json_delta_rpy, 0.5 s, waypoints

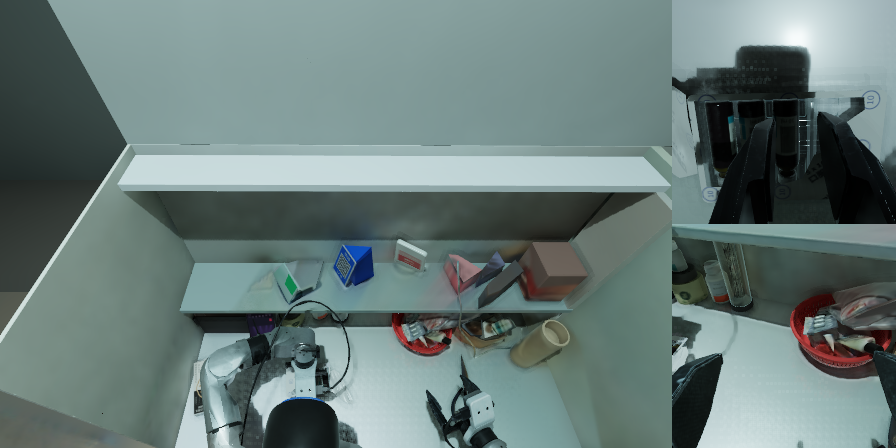R 164 -289 200, 90 34 -29, 34 -94 -4, 82. L 211 28 41, -29 -1 -96, -8 100 2, 20. Camera -44 -37 990, 65 -1 -76, -1 -100 1

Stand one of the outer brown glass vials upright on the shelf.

{"left": {"position": {"x": 7.3, "y": -2.8, "z": 5.5}, "rotation": {"roll": -0.6, "pitch": -1.4, "yaw": 0.6}, "grip": 0.24}}
